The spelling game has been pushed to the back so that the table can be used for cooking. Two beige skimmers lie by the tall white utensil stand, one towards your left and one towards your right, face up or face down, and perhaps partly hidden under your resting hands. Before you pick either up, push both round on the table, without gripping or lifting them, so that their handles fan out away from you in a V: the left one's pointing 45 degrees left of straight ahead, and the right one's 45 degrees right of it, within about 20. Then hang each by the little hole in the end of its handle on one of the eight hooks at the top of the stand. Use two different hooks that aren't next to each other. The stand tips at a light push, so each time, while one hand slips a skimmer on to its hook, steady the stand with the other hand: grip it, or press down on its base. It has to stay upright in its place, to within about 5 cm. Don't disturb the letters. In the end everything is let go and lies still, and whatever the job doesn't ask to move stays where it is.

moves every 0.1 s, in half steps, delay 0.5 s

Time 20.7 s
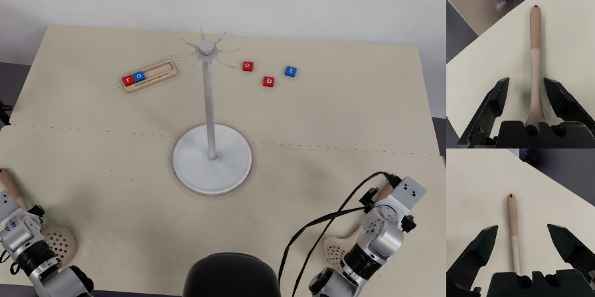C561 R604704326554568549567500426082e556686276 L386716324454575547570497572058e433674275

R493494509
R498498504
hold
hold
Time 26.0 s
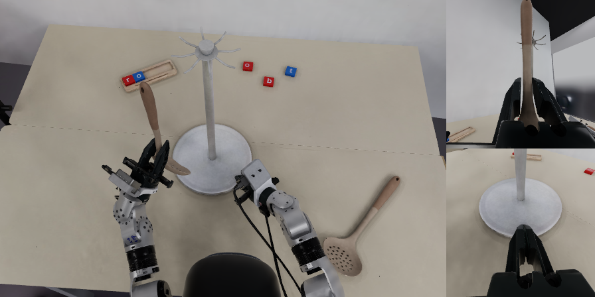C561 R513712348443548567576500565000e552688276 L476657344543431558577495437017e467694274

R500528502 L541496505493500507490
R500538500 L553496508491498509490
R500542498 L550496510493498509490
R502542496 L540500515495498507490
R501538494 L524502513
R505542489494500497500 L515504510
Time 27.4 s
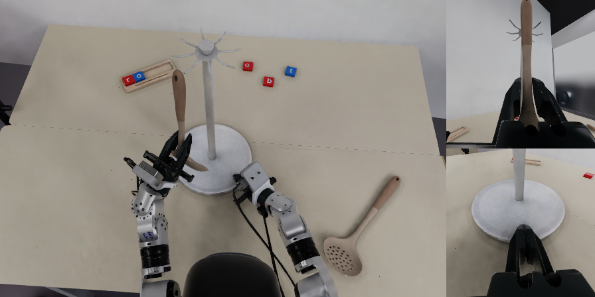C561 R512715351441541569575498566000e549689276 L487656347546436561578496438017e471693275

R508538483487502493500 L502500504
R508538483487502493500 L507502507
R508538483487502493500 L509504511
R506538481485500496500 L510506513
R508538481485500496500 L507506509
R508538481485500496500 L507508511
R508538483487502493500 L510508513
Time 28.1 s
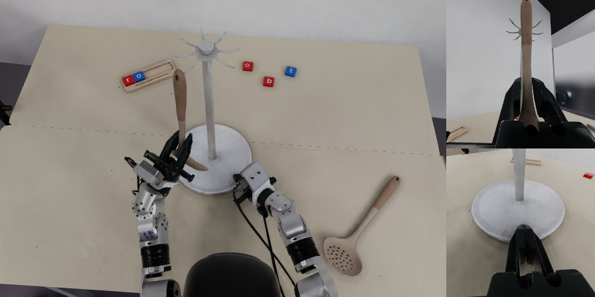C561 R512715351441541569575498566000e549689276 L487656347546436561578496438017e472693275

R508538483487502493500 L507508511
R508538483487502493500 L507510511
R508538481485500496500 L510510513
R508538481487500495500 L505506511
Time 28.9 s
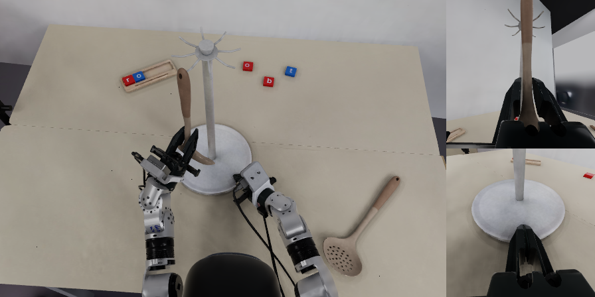C561 R512715351441541569575498566000e549689277 L490657351546436561578496438017e473691278

R508538481485500494500
R508538481485500496500
R508538481487502495500
R508538483487502495500
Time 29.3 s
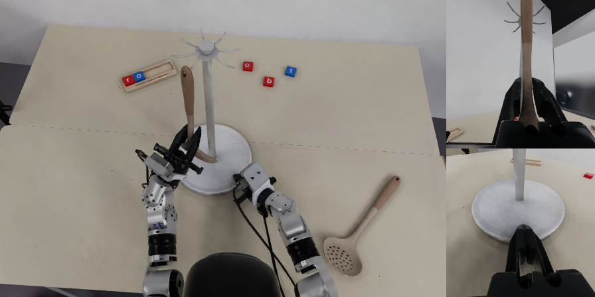C561 R512715351441541569575498566000e549689277 L491658352546436562578496438017e473690279

R508538483487502495500
R508540481487500495500
R508538481487500495500 L504502504
R508538481487502493500 L507504507
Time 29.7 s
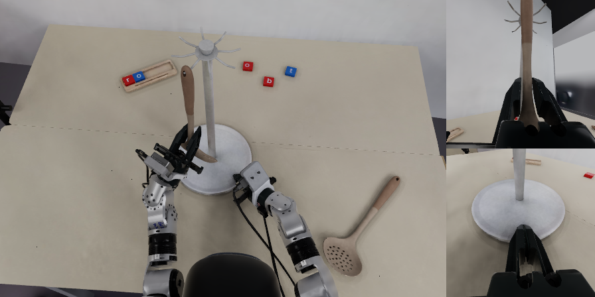C561 R512715351441541569575498566000e549689277 L491658352545436562578496438017e473690279

R508538481487502493500 L509504511
R508538481485502494500 L509506511
R508538481485500496500 L505504507
R508540481485500496500 L500504504
R508538483487502495500
R508538483487502495500
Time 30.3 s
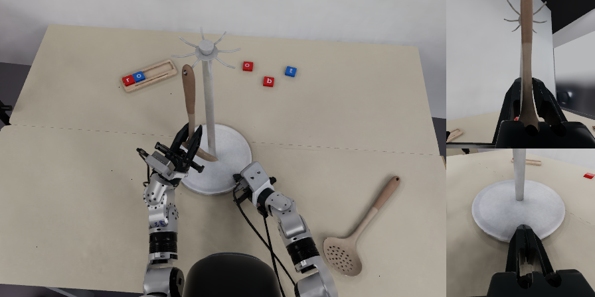C561 R512715351441541569575498566000e549689277 L492658353546436562578496438017e473689280

R508538481487502495500
R508538481485502496500
R508540481485502496500
R508540481485500496500
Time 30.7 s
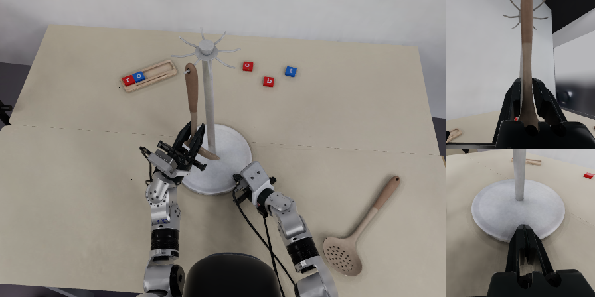C561 R512715351441541569575498566000e549689277 L493659354546436562578496438017e474688281

R508538481485500496500
R508538481487502495500 L500502500
R508538483487502493500 L500502498500500500514
R508538483487502495500 L500502500500500500514
R506528483487500495500 L485502478500500500525
R505516487492500497500 L471504459498500500515
R505516487492502497514e504502496 L475502463498500500516e488528463
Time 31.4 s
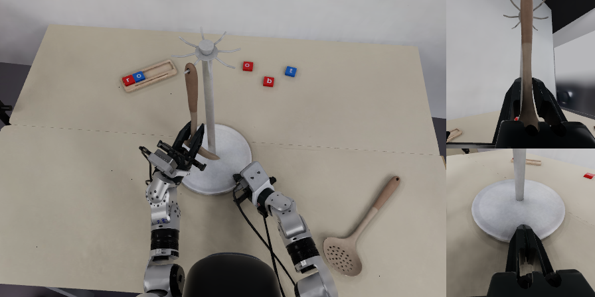C561 R512715351441541569575498566000e549689277 L493659354546436562578496438017e473688281

R511494489496502498507 L468506447500502498509
R511496489e511502491 L477510462500502498505e482522464
R503498490e507502493 L485506474e481514476
R504476496504500504500 L479510460
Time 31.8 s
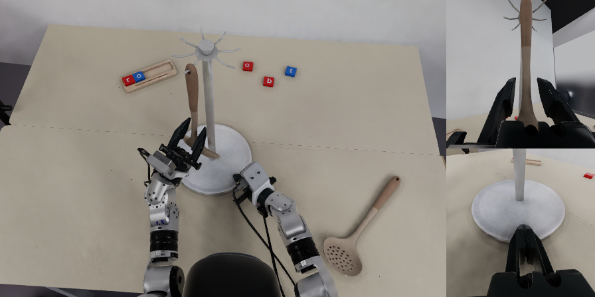C561 R512715351441542569575498566000e550689276 L490660352545436562579497439042e473690279

R536470467502504504514 L460562448481504512490
R570466441500512502514 L447602446463504527490
R605464447492536501521 L458614469443508543481
R615454466490556503514 L466612484430508553486
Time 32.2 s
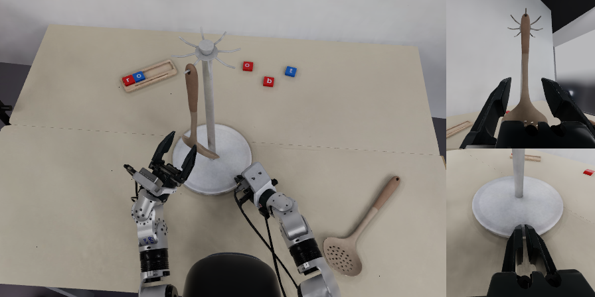C561 R513715350442544569576498565005e552690274 L486660345546436561579498438051e469695270

R627452481486568504520 L471612495422508560480
R637458480484572502513 L471622497418506560486
R640468477482574502517 L486630514422502558484
R644478475480574502512 L502636530426500553490
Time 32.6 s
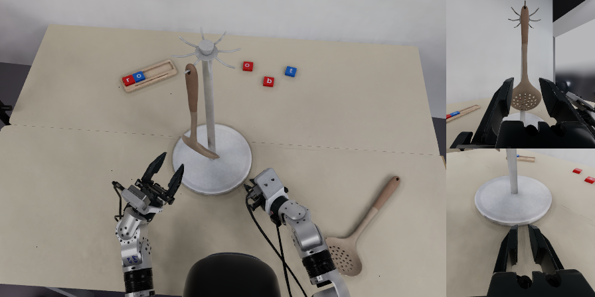C561 R524711343448545573581499558023e557691268 L478674337555455571578498438036e460697263

R648490470478576503516 L526624549444498541494
R650494470480574502510 L537616558455496529500
R653508466478574503512 L531590545470496518496
R657520463476574501508 L517570528479496513500
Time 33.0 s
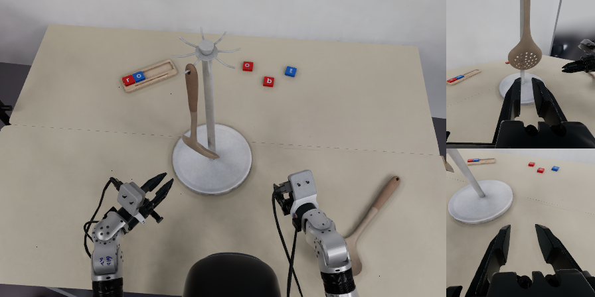C561 R544703341477549584597503525043e560691264 L475690337567504574574499433015e450695261

R651528464478570501509 L499542512489496507500
R643530465478566501506e524472515 L495520505494496503500
R610520473484550498505 L490508501
R575512483490534499500 L490504501
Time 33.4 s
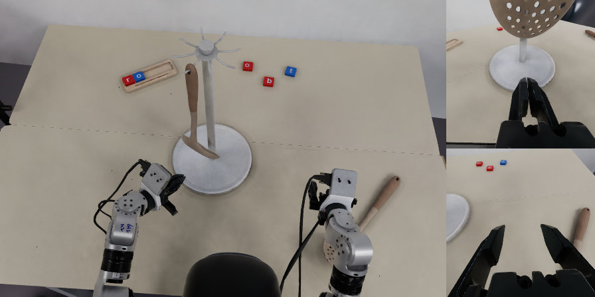C561 R572699336518558580597506474063e558691268 L483708347563542565573496432000e450690273

R533510492496514500500 L490504501
R521502493498508496500 L490504501
R510498497 L492502501
R505498495 L494502501
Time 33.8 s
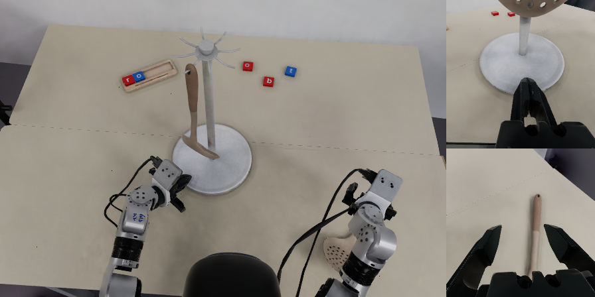C561 R596703331546566559578500438072e559688272 L484713348562546564573495432000e453689277

L496502498
hold
hold
hold
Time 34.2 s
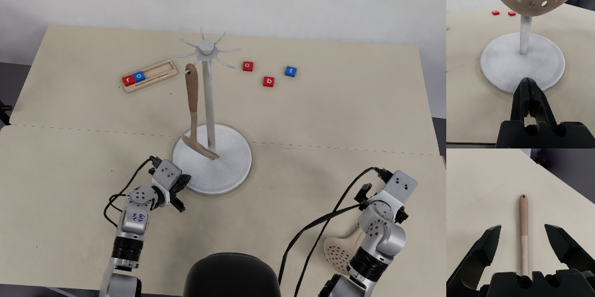C561 R600704330549567555574501433072e561686273 L484713348561546564574495433000e453689277

hold
hold
hold
R506514501
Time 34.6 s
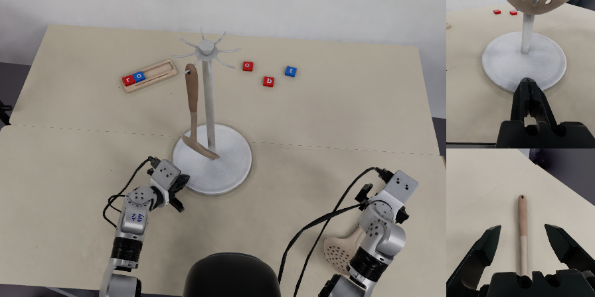C561 R600704330549567555574501433072e561686273 L483713348561547564575495434000e453689277

R508530503
R511552505498500500493
R511564507498500500493
R511558507500500500495
R509548507
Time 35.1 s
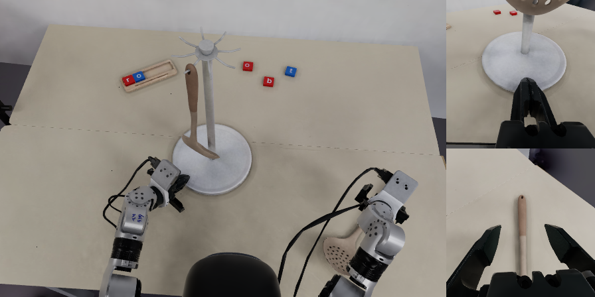C561 R600704330550567554574499433072e561686272 L483713348561547564575495434000e453689277

R505532505
R502522502
R498514502
R498508500
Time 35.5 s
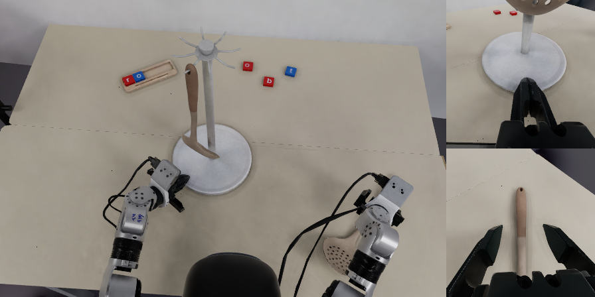C561 R602714330550568554574498433067e561687270 L483713348561547564575495434000e453689277

R498506500500502502460
R496504500500500502460
R498504500500500502460
R498502502500500502465
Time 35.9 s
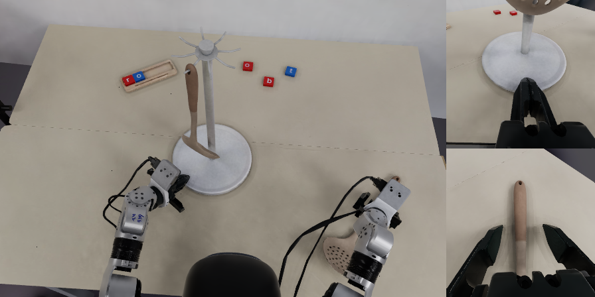C561 R603718331551567554574498433066e561688270 L483713348561547564575495434000e453689277

R498502500500502502477
R500502500500502500482
R498502500500500500482
R498502500500500500482
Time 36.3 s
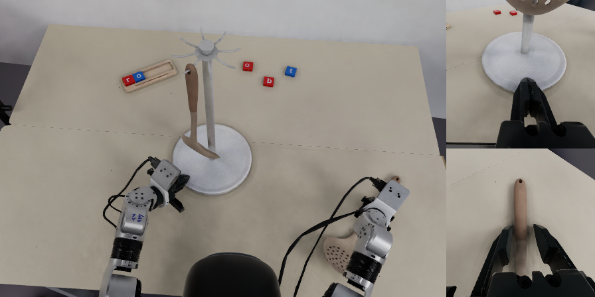C561 R602718331550568554574498433023e561688269 L483713348561547564575495434000e453689277

hold
hold
hold
hold
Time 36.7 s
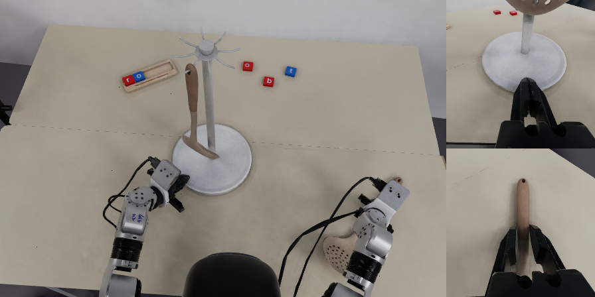C561 R602718331550568554574499433019e561688269 L483713348561547564575495434000e453689277

R492484499506496501490
R486468498510492501490
R460428503526478501490
R437394513542468501490
R406372523557458503490
R389364531565452502490
R381364532567450502490
R381366530569450502490
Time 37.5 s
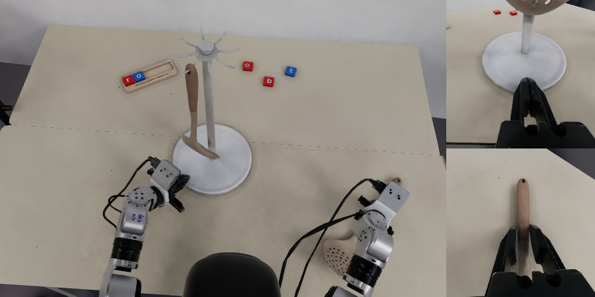C561 R600715330548565559577502436019e560690266 L483713348561547564575495434000e453689277

R381368530569450504490
R382376528569450502490
R382388526567448502490
R386396524567450502490
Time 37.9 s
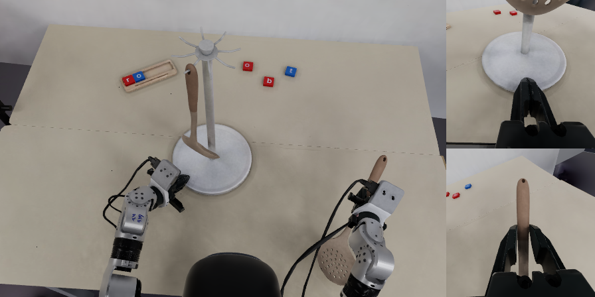C561 R584695334528541587590521461019e558693261 L483713348561547564575495434000e453689277

R390406521567450502490
R394412523567452502490
R396418520565452502490
R395422518564452500490
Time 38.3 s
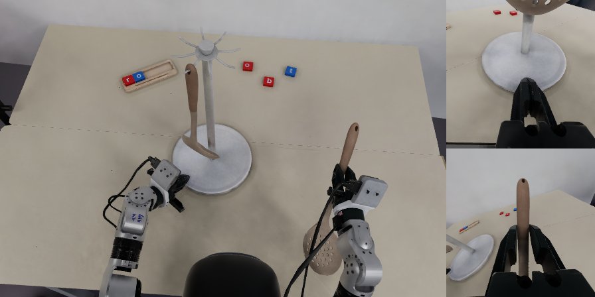C561 R564674340498503600595531501019e555695260 L483713348561547564575495434000e453689277

R397428518564452500490
R399434518563452501490
R408444519552460500490
R418456522540468499490
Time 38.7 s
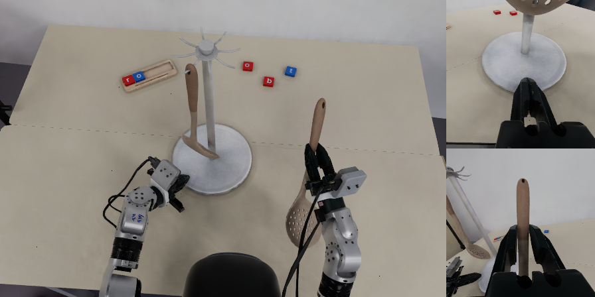C561 R545659344471465589589525539019e551695266 L483713348561547564575495434000e453689277

R442474521522482499490
R460486521508492499490
R479494511
R484492502
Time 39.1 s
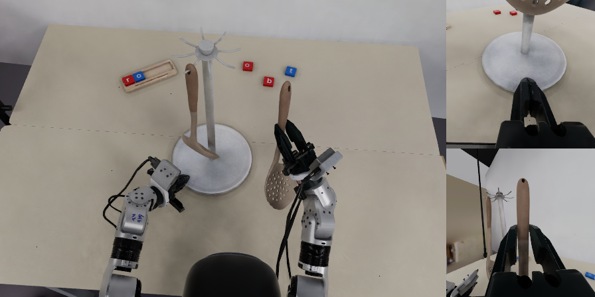C561 R528645348450436558573506568019e544690278 L483713348561547564575495434000e453689277

R490490497
R492488497
R492488497
R492488497
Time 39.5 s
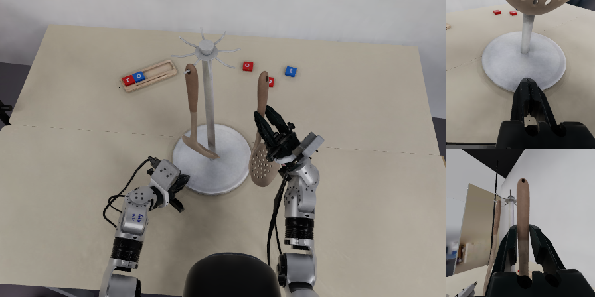C561 R521643352447431550568500573019e540684285 L483713348561547564575495434000e453689277

R494490497
R496494496
R498496498
hold
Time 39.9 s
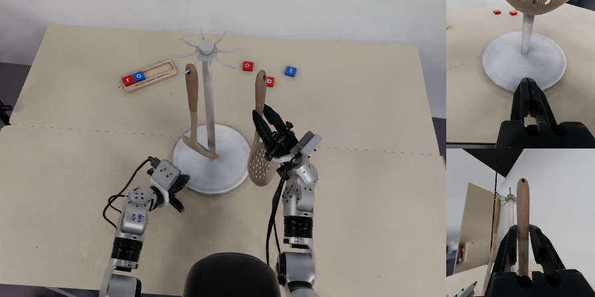C561 R521643352447432550568500573019e539684286 L483713348561547564575495434000e453689277

hold
hold
hold
R494494497 L496506500
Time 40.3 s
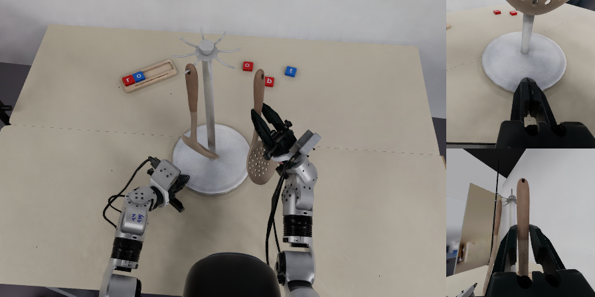C561 R520642352446431548568499574019e539683286 L483713348561547564575495434000e453689277

R487490493500502500490 L494512501
R472480487500504500490 L492526499500500502500
R464476484498506498490 L490534499
R465484492498506498490 L494536499
R472492499 L496538498
R483504508 L493542495494498503500
R489502507 L493542491491498505500
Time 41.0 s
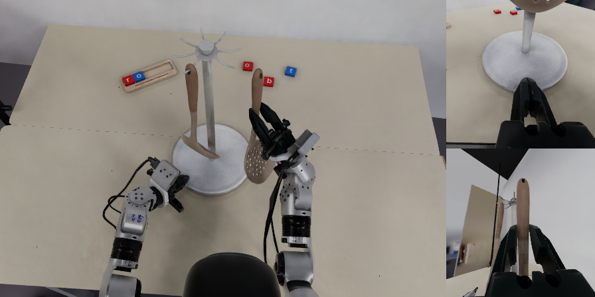C561 R518639351447430547568499574019e538684286 L483715348560547565575495434000e453689277

R495504507 L490542487489498505500
R499506506 L490540487487498506500
R500506504 L490538485487496506500
R500506504 L490538485485496506500
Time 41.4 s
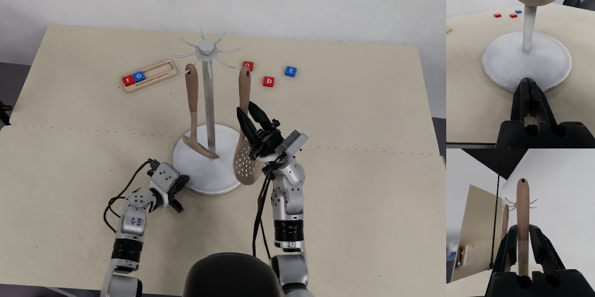C561 R513636349448430549569499573019e536685285 L483716350562541566573498432000e453689277

R500504504 L490540483485496506500
R500504504 L488542483485496506500
L490540483485496506500
L490540483485496506500
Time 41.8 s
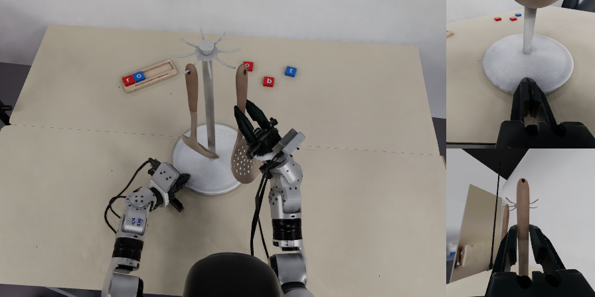C561 R512636350448430549569499572019e536684285 L483716351563540567573499432000e454689277

L490540483485496506500
L488542483485496506500
R496502504 L488542483485496506500
R495506507 L490540483485496506500
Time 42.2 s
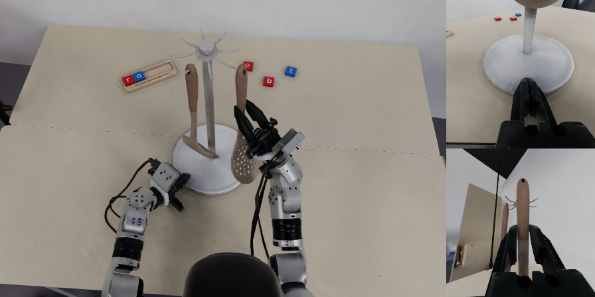C561 R512637350448431549569499572019e536684285 L483716351563540567573499432000e454689277

R491508509 L490538483485496506500
R489508511 L490540483485496506500
R489506509 L488540483485496506500
R489506509 L488542483485496506500
R489506509 L490540483485496506500
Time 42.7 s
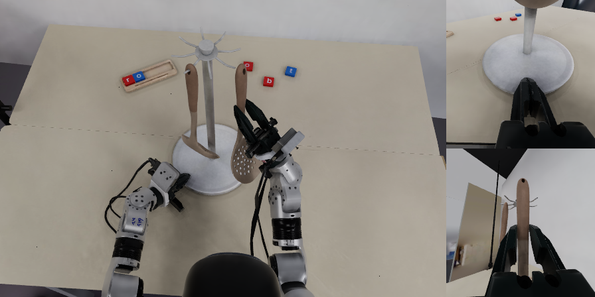C561 R512637351448431550570499572019e535684286 L483716351563540567573500432000e454689277

R489506507 L490540483485496506500
R489506507 L490540483485496506500
R489506507 L488540483485496506500
R491504509 L488540483485496506500
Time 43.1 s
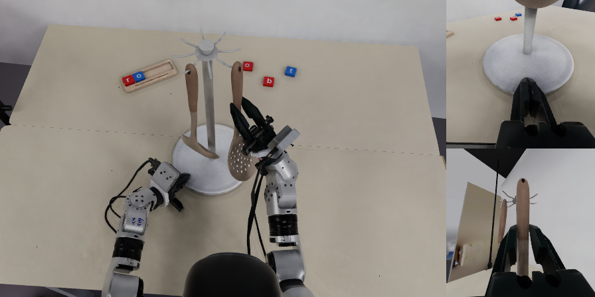C561 R510638353448431550570499572019e534682287 L483716351563540567573499432000e454689277

R491506507 L488540483484496504500
R491506507 L488542483485496506500
R495504505 L490540483485496506500
L490540483487496506500
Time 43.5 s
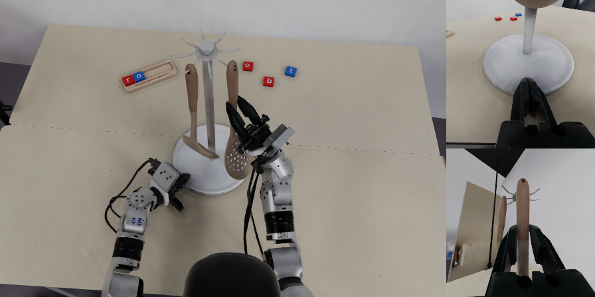C561 R508639354448431550570499572019e533681288 L483716351563540567573499432000e454689277

L490540483487496506500
L488540483485496506500
L488540483484496504500
L490542483484496504500
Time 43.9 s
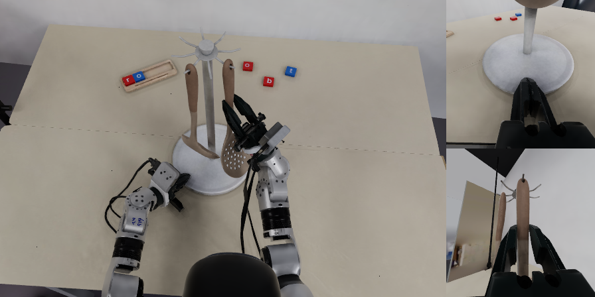C561 R507639356448431550570499572019e532680289 L483716351563540567573499432000e454689277

L490540483484496504500
L490540483485498506500
L490540483485498506500
R500500500 L490540483485498506500
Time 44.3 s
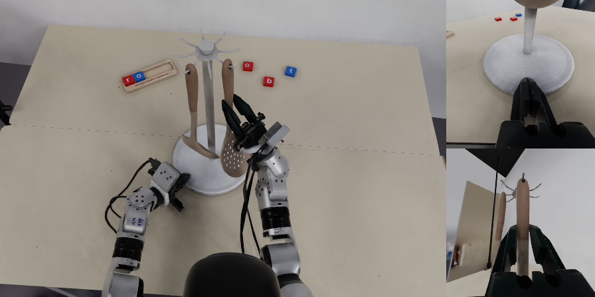C561 R507640356448431550570499572019e532679289 L483716351562540567573500432000e454689277

R500502500500500500514 L490538483485496506500
R500502500500500500508 L490538483485496506500
R509504491500500500523 L490528485486496504500
R518508484498500500516 L492520487488498503500
R544510461500500500528 L493498491494498501514
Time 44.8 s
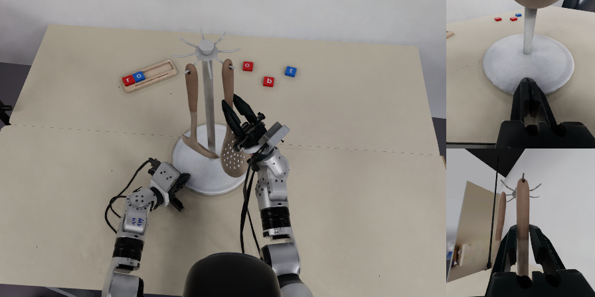C561 R507640356448431550570499572019e532679289 L483716351563540567573500432000e454689277

R564508446500500500520 L493476495502500500507
R569502435500498500527 L482474482502500500520
R565500438500498500518 L472474471504500500515
R549498452502498500515 L466476464504500498529
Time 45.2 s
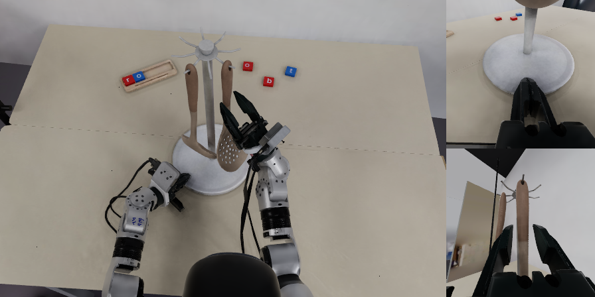C561 R508640354448430550570499572041e533682287 L483716351562541567574499432000e453689277

R536498467502498502507 L467478464502502498520
R520500484 L466478464502502498530
R511506493 L465480462502500498521
R506508497 L466482464502500498527
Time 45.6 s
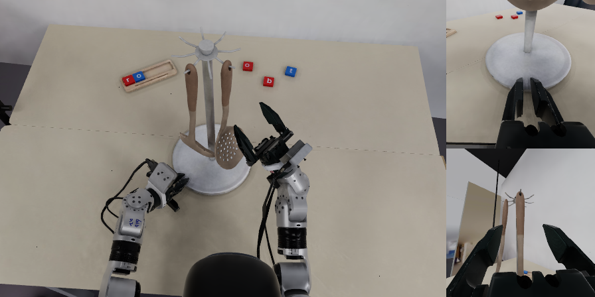C561 R519642345447431550570499571075e539689281 L480714347561543567574500433021e451690274

R506508499 L468482466502500498518
R506508499 L477484477502500498515
R506510501 L484488484502500498507
R504506502 L491492493
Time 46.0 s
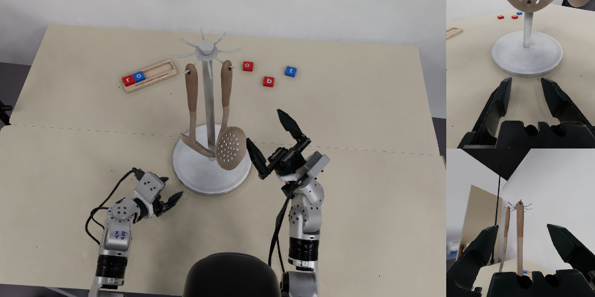C561 R523641341448430548569498572081e542691278 L474712340561542567574499433058e446691268

R502504500 L492496497
L496498498
L496500498
L496500498
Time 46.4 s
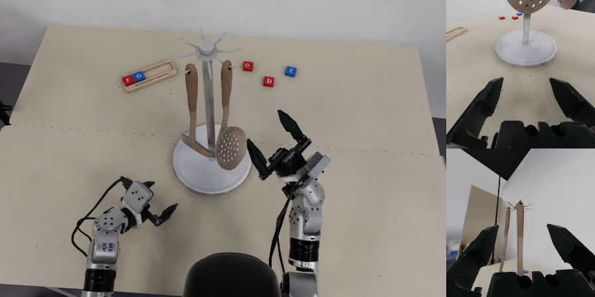C561 R523641341448430549569499572081e542691277 L470710336562541567574500432080e443691263

L496500498
L496500498
hold
hold
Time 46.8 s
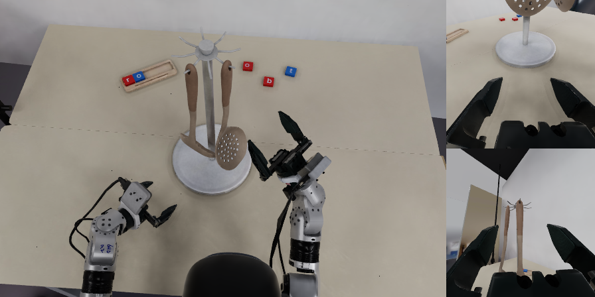C561 R524642341448430549570499572081e542692277 L469709335562541567574500432081e443691262

hold
hold
hold
hold
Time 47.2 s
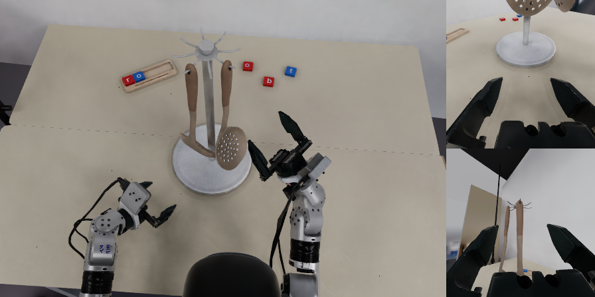C561 R524642341448430549570499572081e542692277 L469709335562541567574499433081e443691262

hold
hold
hold
hold
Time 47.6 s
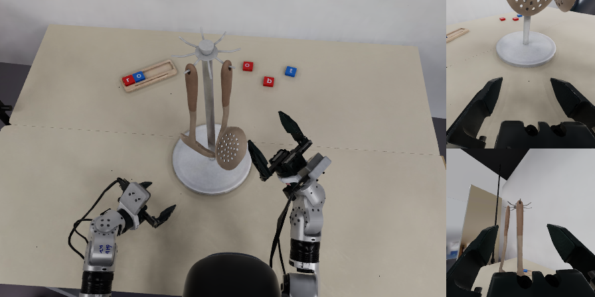C561 R524642341448430549570499572081e542692277 L469709335562541567574499433081e442691262

hold
hold
hold
hold
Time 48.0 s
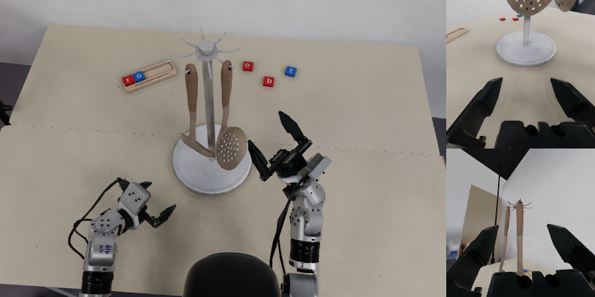C561 R524642341448430549570499572081e542692277 L469709335562541567574499433081e442691262

done
